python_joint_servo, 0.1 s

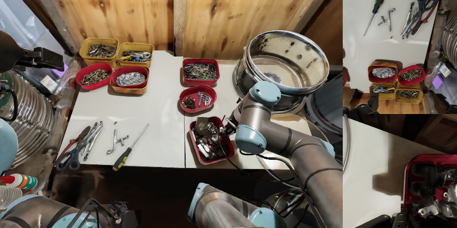R joints 65 -102 143 -128 -87 -41, 331 -242 55, -2 6 -100, -27 96 7, 4. L joints 72 -126 111 -103 -82 -15, 380 307 422, 48 -1 -88, 1 100 0, 87. Camera 74 10 762, 45 -3 -89, -2 -100 2
right.servo_j([1.140, -1.777, 2.490, -2.239, -1.525, -0.707])
right.gripper.move(0.004)
left.servo_j([1.256, -2.192, 1.939, -1.806, -1.433, -0.263])
left.gripper.move(0.087)

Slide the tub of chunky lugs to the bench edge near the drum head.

right.servo_j([1.056, -1.805, 2.508, -2.230, -1.525, -0.722])
right.gripper.move(0.000)
